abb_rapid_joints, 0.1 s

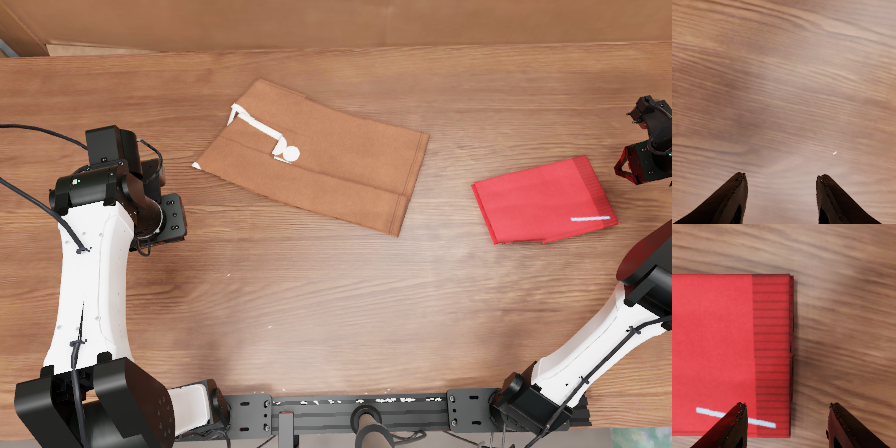R joints -36 129 117 -71 -12 -48, 405 -502 115, 24 7 -97, 24 -97 -1, 36. L joints 12 87 72 -67 0 -1, 291 312 158, 15 3 -99, 21 -98 0, 35. Camera 35 36 906, 33 0 -94, -2 -100 0
T_ROB_R: MoveAbsJ [-36.1,128.7,117.2,-71.4,-12.4,-48.3], vmax, fine, tool0;
T_ROB_R: g_MoveTo 35.6;
T_ROB_L: MoveAbsJ [11.6,86.5,72.3,-66.6,-0.1,-0.5], vmax, fine, tool0;
T_ROB_L: g_MoveTo 35.0;

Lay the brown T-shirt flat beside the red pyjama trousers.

T_ROB_R: g_MoveTo 35.9;
T_ROB_L: MoveAbsJ [11.5,86.8,72.6,-66.6,0.0,-0.1], vmax, fine, tool0;
T_ROB_L: g_MoveTo 35.7;
